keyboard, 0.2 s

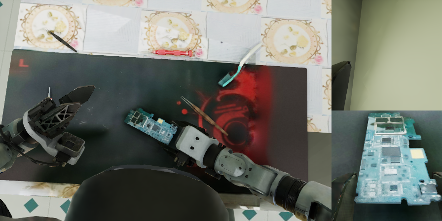R 6 714 68, -78 45 44, 50 2 87, 46. L -138 538 113, 84 -37 41, 9 82 56, 66. Camera 750, 0 99 17, 100 0 0

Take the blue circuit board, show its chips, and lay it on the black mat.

R> d1 f10 s1 x5
